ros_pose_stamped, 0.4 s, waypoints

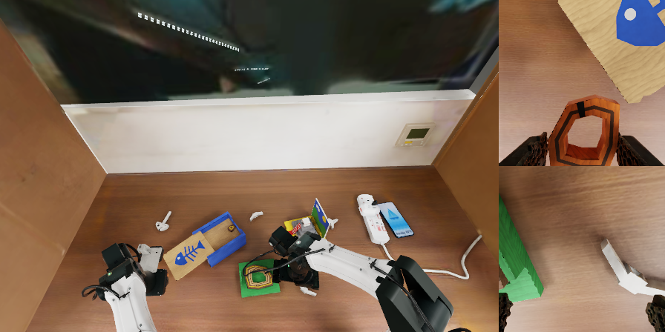R 219 -48 56, 1 3 -100, -14 -99 -3, 87. L 201 373 112, 32 -1 -95, 1 -100 2, 41. Camera -49 68 882, 69 2 -72, 0 -100 -3
right_pose: {position: {x: 0.2194, y: -0.0479, z: 0.0560}, orientation: {x: -0.997, y: 0.070, z: -0.003, w: 0.016}}
right_gripper: {position: 0.0870}
left_pose: {position: {x: 0.2015, y: 0.3733, z: 0.1122}, orientation: {x: 0.986, y: 0.008, z: 0.164, w: 0.007}}
left_gripper: {position: 0.0410}

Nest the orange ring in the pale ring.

right_pose: {position: {x: 0.2255, y: -0.0615, z: 0.0658}, orientation: {x: -0.982, y: 0.177, z: 0.055, w: 0.047}}
right_gripper: {position: 0.0876}
left_pose: {position: {x: 0.2165, y: 0.3224, z: 0.1448}, orientation: {x: 0.975, y: -0.118, z: 0.186, w: 0.010}}
left_gripper: {position: 0.0305}
